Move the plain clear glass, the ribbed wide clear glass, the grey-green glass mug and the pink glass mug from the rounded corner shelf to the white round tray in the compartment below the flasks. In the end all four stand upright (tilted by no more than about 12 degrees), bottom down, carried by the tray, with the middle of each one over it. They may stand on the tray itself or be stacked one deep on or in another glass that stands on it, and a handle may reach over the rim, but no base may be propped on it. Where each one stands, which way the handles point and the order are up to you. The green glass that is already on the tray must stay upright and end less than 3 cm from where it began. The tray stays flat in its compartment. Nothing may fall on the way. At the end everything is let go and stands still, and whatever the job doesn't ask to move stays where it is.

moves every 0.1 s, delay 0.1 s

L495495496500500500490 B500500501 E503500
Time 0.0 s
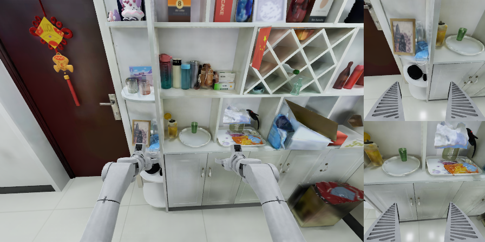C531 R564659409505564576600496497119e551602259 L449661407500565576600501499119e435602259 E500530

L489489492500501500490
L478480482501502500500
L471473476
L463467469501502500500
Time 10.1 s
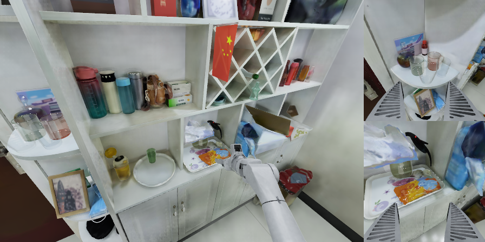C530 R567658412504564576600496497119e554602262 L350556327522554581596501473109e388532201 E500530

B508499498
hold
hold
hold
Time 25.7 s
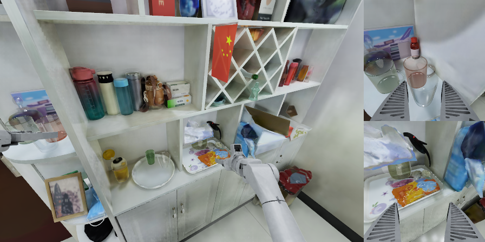C531 R566657415504564576600496498119e553601265 L381572356504554584600501494086e388534202 E500530

hold
L499500500500500501494
L499500500500500501494
L499500500500500500488
L500500500500500500488
L500500500500500500488
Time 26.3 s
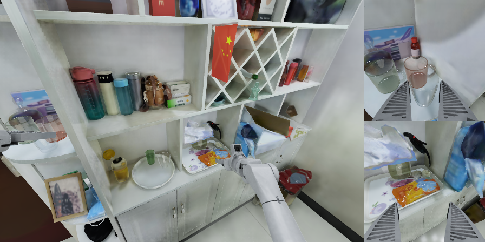C531 R566657415504564576600496498119e553601265 L381572357504554584600501494071e388534202 E500530

L501500500500500500488
L500501500500500500488
L500501500500500500494
L500500499500500500494
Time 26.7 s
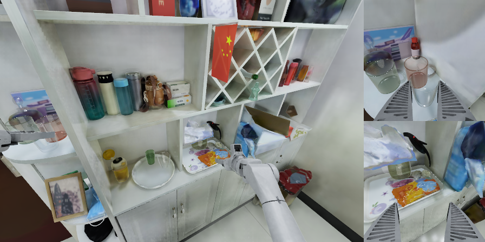C531 R566657415504564576600496498119e553601265 L380572357504554584600501494066e388534202 E500530

L501492496500500500494
L502484492500500500504
L503484487
L501488483
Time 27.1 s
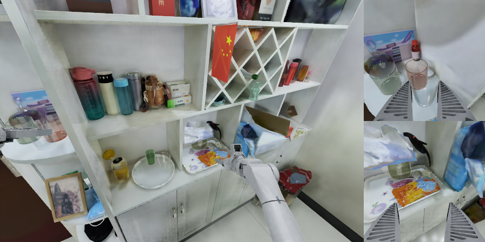C531 R566657415504564576600496498119e553601265 L380567355503553585600502495066e388534201 E500530

L501494488
L502500495
L503501499
L502500499
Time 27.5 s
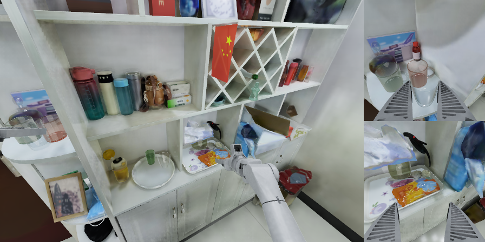C531 R566657414504564576600496498119e553601265 L380565352503553585600502495066e390533199 E500530

L502501499
L502501499
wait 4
L499498491
L499497483
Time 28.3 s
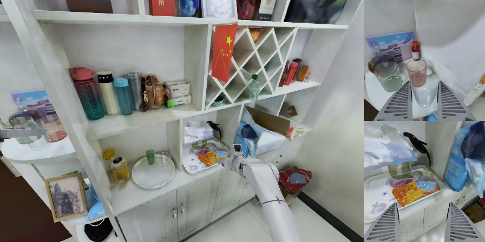C531 R566657414504564576600496498119e553601265 L381565351504553584600501494066e391534197 E500530

L504499468500501500500
L508500457500503501500
L520510451499504500500e539503458
L531517451499505500500e548506458
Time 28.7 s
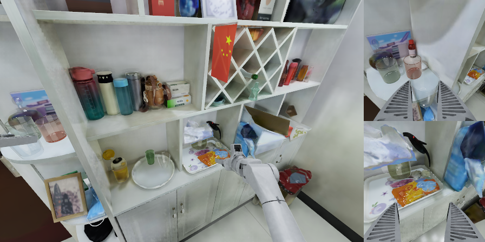C531 R566657414504564576600496498119e553601265 L386564337508553584599501490066e399535187 E500530

L536530464500505501500
L536541477501503501500
L537547492
L534549502
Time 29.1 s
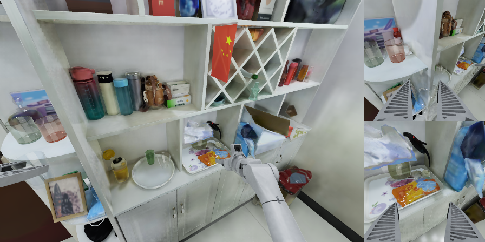C531 R566657414504564576600496498119e553601265 L399576325513555583599501484066e415540176 E500530

L533549506
L533549506
L533549506
L532549506
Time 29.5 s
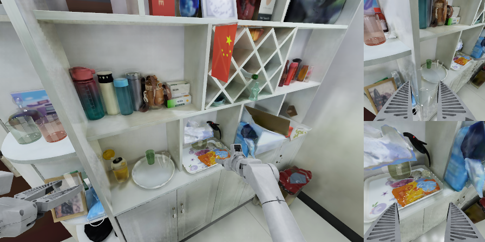C531 R566657414504564576600496498119e553601265 L416602326513554583599501484066e425549173 E500530

L531549510
L529551513500498500500
L528548523501497501500
L526545533501497501500
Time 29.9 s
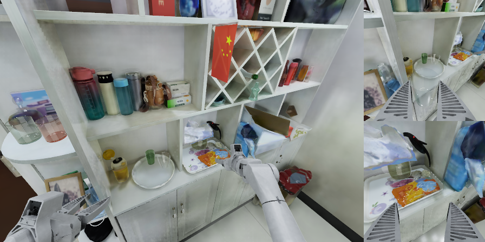C531 R566657414504564576600496498119e553601265 L430624331512554583599500486066e427557177 E500530

L521538545501495501500
L516535552501494501500
L511527560502493501500
L506521565502492501500
